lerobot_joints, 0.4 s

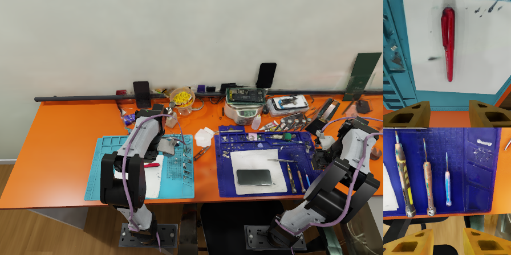R joints -38 95 75 -71 0 -39, 227 -409 125, -1 1 -100, 0 -100 -1, 23. L joints -7 96 71 -71 -19 76, 278 253 116, -5 33 -94, -99 -11 1, 31. Camera -114 48 937, 53 3 -84, 2 -100 -2
{"right_j1.pos": -38.5, "right_j2.pos": 94.7, "right_j3.pos": 75.0, "right_j4.pos": -71.0, "right_j5.pos": -0.1, "right_j6.pos": -38.5, "right_grip.pos": 24, "left_j1.pos": -6.5, "left_j2.pos": 95.6, "left_j3.pos": 71.4, "left_j4.pos": -70.8, "left_j5.pos": -19.1, "left_j6.pos": 76.5, "left_grip.pos": 33}

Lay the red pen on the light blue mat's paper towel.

{"done": true}
